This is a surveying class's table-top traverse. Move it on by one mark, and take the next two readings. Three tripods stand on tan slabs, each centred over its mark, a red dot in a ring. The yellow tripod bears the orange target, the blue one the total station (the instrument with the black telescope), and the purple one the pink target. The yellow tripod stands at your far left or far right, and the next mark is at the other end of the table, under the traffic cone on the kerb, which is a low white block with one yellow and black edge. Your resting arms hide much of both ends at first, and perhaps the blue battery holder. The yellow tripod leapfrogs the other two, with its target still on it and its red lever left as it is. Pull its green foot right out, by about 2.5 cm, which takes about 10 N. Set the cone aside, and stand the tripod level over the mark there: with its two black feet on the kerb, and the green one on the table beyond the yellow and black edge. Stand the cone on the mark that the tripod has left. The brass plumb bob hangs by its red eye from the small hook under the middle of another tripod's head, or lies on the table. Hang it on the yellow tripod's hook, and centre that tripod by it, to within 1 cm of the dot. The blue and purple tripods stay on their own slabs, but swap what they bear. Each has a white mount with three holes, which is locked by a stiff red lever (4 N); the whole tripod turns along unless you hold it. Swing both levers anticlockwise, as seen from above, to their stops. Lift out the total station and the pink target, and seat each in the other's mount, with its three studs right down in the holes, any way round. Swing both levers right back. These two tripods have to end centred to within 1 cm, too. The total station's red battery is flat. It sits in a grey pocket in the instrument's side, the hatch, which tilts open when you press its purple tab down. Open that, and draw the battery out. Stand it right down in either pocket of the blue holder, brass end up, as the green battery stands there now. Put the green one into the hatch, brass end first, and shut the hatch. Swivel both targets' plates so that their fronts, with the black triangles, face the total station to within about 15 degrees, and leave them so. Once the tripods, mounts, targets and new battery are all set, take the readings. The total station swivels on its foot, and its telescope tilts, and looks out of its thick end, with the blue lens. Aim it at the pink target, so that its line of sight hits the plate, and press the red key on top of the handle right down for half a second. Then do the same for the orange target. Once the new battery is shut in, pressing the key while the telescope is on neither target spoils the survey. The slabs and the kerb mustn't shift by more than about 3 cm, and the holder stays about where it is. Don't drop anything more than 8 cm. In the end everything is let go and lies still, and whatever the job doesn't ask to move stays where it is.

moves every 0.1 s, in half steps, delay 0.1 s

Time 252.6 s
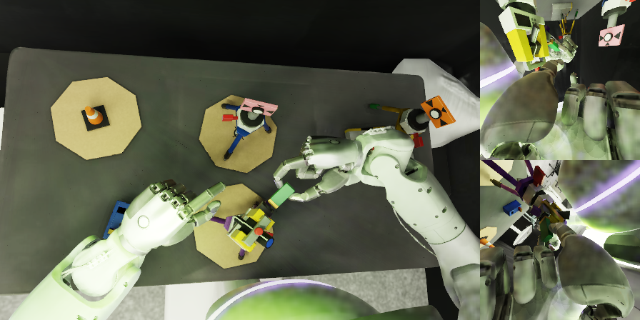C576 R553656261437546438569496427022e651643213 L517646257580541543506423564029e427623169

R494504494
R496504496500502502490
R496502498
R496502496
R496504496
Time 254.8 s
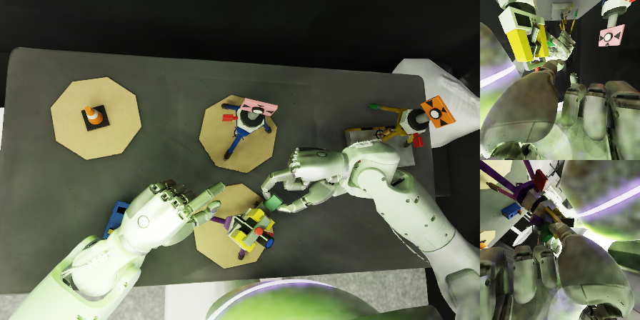C576 R548660255437546438569497427022e650645211 L517646257580541543506423564029e427623169

R502502502500500500518
R500502502500500500512
R500500500500500500505
R500500498
hold
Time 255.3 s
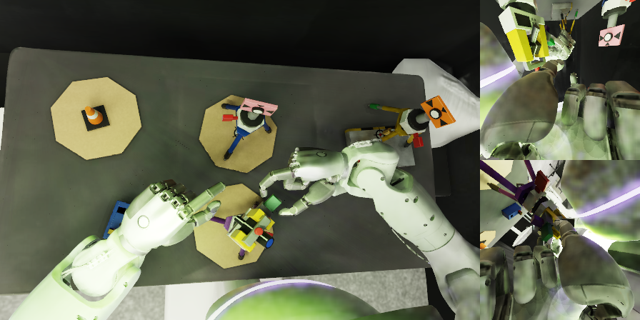C576 R548661255436546438569497427041e650645211 L517646257580541543506423564029e427623169

hold
R504498504
R508496507
R508494507
R506494506
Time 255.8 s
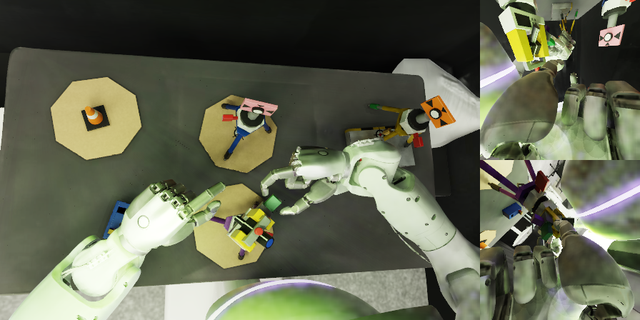C576 R549660256436546438569497427041e650645211 L517646257580541543506423564029e427623169

R506496504
R506496504
R504496504
R504496502
R504496502
